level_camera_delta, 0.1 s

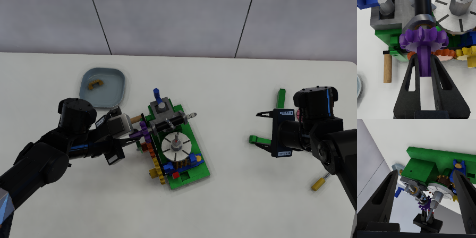R 197 737 272, -47 79 40, -3 43 -90, 66. L -108 755 263, 69 63 36, 36 13 -92, 16. Camera 894, 0 93 38, 100 0 0

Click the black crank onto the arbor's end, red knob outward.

R532509503494508502502 L503500501500501499484
